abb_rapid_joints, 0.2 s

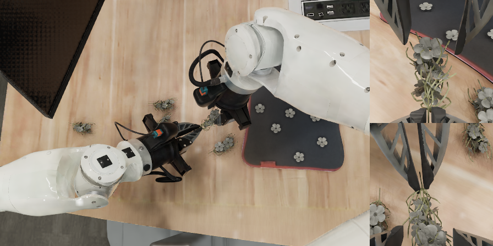R joints 3 -28 -23 -108 26 10 61, 324 -150 104, -18 38 -91, 91 41 0, 33. L joints 53 -51 -5 -124 -60 33 36, 293 -99 73, 44 -63 -64, -82 -57 0, 4. Camera 120 -205 842, 24 16 -96, -1 -99 -17
T_ROB_R: MoveAbsJ [3.3,-28.1,-22.9,-107.8,25.9,9.8,61.2], vmax, fine, tool0;
T_ROB_R: g_MoveTo 32.7;
T_ROB_L: MoveAbsJ [53.2,-51.3,-4.6,-123.8,-60.3,33.2,35.6], vmax, fine, tool0;
T_ROB_L: g_MoveTo 3.5;

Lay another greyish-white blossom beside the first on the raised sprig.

T_ROB_R: MoveAbsJ [4.7,-25.3,-22.6,-105.9,25.5,6.2,64.5], vmax, fine, tool0;
T_ROB_R: g_MoveTo 33.4;
T_ROB_L: g_MoveTo 0.0;
